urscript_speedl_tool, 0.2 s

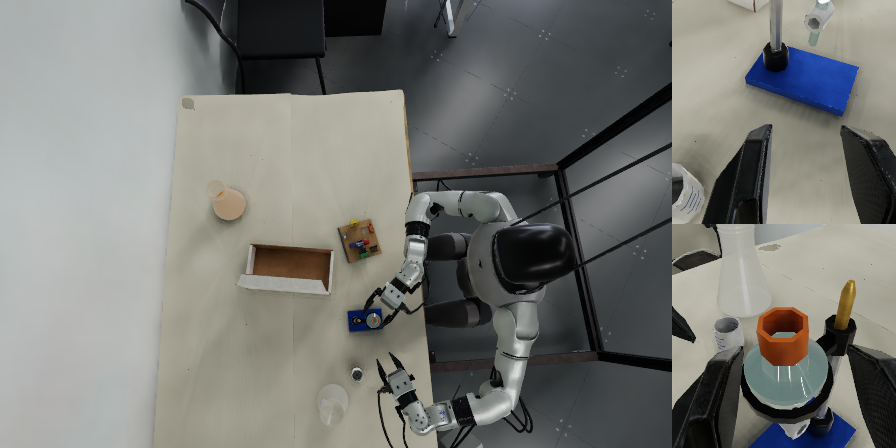R 96 1012 0, -63 23 -74, -76 1 65, 51. L 133 1061 -107, -38 47 80, 90 -2 44, 33. Camera 1143, 0 97 25, 100 0 0

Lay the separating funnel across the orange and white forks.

speedl(in_tool([0.001, -0.008, -0.002, 0.01, 0.00, -0.03]), a=5) # right
rq_move(168) # right
speedl(in_tool([0.000, 0.000, 0.000, 0.00, 0.00, 0.00]), a=5) # left
rq_move(152) # left
